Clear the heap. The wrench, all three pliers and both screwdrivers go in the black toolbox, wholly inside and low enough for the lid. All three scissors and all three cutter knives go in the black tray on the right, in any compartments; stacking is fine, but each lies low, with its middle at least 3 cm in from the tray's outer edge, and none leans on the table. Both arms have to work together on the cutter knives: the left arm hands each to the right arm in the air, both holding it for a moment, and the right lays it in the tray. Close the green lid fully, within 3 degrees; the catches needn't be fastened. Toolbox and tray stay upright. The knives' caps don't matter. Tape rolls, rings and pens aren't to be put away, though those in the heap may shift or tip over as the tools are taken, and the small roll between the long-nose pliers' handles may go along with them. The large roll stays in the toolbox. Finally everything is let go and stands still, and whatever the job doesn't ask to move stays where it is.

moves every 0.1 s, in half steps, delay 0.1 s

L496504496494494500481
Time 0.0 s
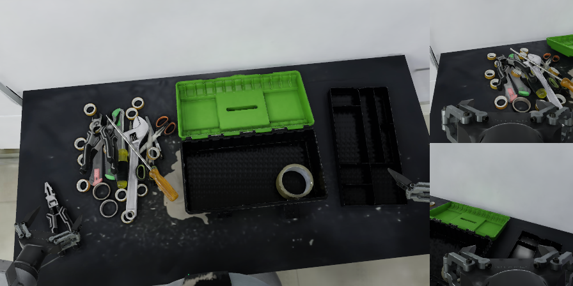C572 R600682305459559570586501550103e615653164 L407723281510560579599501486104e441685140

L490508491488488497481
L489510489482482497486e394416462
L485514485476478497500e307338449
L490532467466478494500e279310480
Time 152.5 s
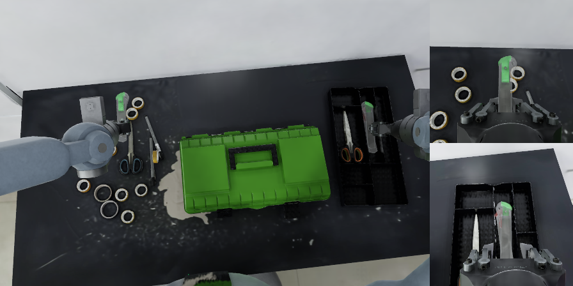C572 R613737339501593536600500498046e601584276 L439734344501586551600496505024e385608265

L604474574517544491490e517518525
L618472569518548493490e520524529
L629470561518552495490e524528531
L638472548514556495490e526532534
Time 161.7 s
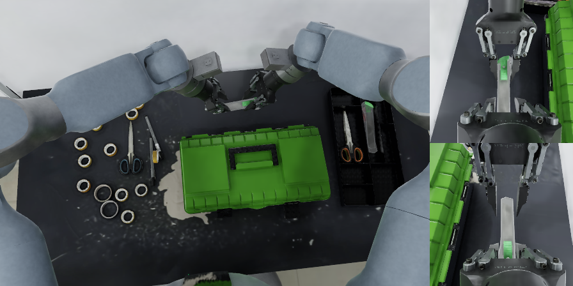C572 R519738355454588490479500598028e582612301 L509732353545589509520500402034e415626289

L494494498e504478500
L496496498e506480500
hold
hold
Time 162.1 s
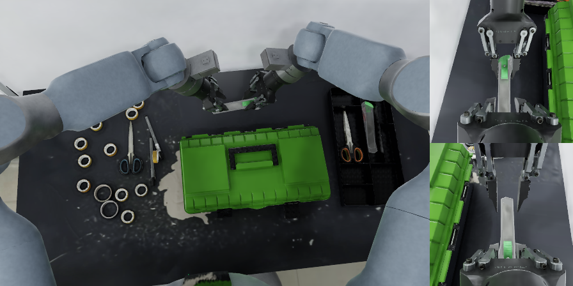C572 R519738355454588490479500598028e582611301 L508731353545589509520500402034e415623289

hold
R502500500500502500490e502498498
R510498501500510502490e506490496
R522494501498520502490e511480491
R538494502496528502490e513472487
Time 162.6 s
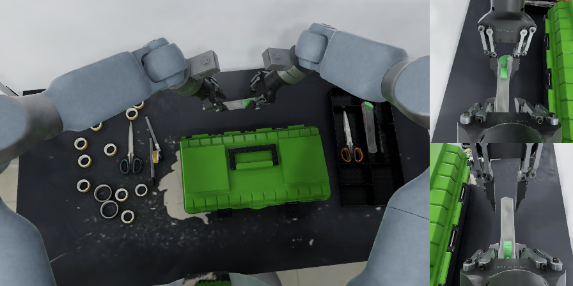C572 R520737356452588493485500599028e583610300 L508731353545589509520500402034e415623289

R550492505496536504490e515466483
R572494504496544502490e519460479
R592496505496552500490e522454473
R608496504494560500490e522452471
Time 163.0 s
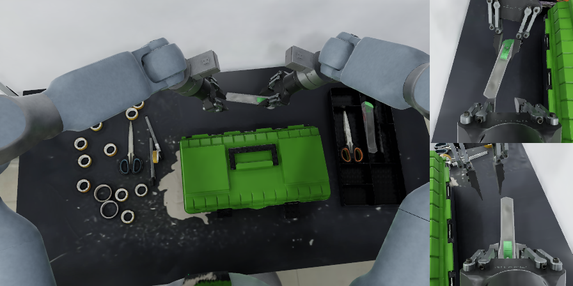C572 R532735358449586506515502599028e586603296 L508731352545589509520500402034e415623289

R628496499494566498490e524452467
R647498490494568494490e526452463
R658498477494572494490e526454461
R664500463494574494490e524456459
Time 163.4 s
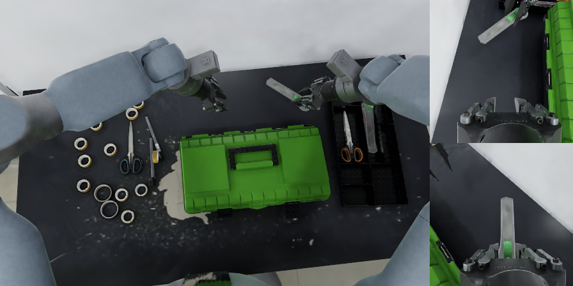C572 R560734359459587527561504579028e591593289 L508731352545589509520500402034e415623289

R665502445492572494490e524462461
R658504433490568493490e522466461
R644504424490562493490e520472465
R622504423490556493490e518476469
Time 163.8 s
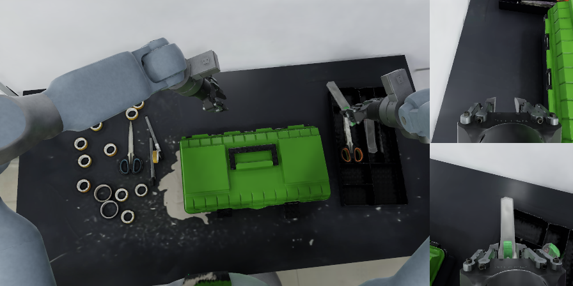C572 R594734349482590539593503537028e596585282 L508731352545589509520500402034e415623289

R596504425492546494490e514480473
R565502442494532496490e511486481
R536502462496518500490e507492488
R513500485498506500490e502498496
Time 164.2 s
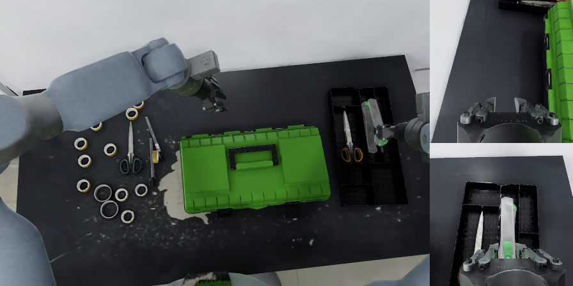C572 R613734336497592538600500507028e598582277 L508731352545589509520500402034e415623289

R502502496
hold
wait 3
L484502497500494500500
L468502494500486500500
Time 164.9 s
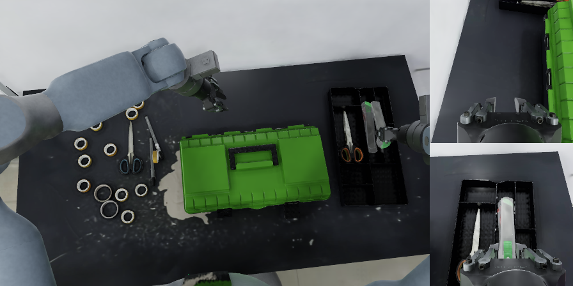C572 R614734335498593538600500506028e599581276 L508731352545589510521500402034e414623289

L446502491500476500500
L441502487500472498500
L437504480498470498500e452474469
L439506477498470500500e462464472
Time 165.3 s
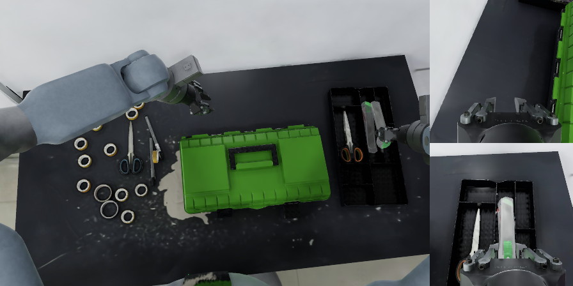C572 R614734335498593538600500506028e599581276 L497732352543588518539500408034e404623283

L435502478500470502500
L435504474498468500500
L442506469498468500500e460482466
L446506465500468500500e468474468
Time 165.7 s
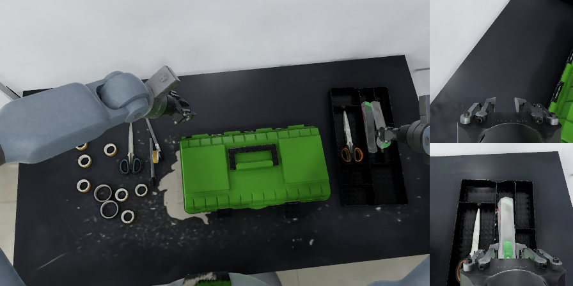C572 R614734335498593538600500506028e599581276 L483733348537588528561499420034e394620276

L444504463500468502500
L446506459500468500500
L452504455500468498500
L453508449498466498500e472490466
